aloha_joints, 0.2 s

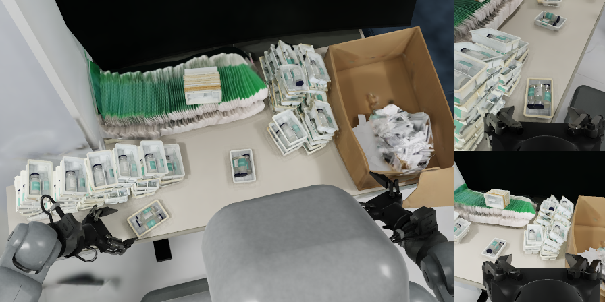R joints 44 -62 -106 138 42 -19 -18, 301 -332 229, 80 22 -55, 26 -97 -2, 89. L joints 67 -28 -10 -108 -17 27 43, 363 203 87, 27 -57 -78, -90 -43 0, 89. Camera -18 38 1350, 38 -9 -92, -23 -97 0
[1.168, -0.494, -0.182, -1.893, -0.304, 0.470, 0.746, 1.00, 0.771, -1.090, -1.845, 2.409, 0.733, -0.329, -0.312, 1.00]

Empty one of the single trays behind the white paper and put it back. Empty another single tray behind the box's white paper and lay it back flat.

[1.106, -0.516, -0.130, -1.865, -0.262, 0.479, 0.779, 1.00, 0.771, -1.090, -1.845, 2.409, 0.733, -0.329, -0.312, 1.00]
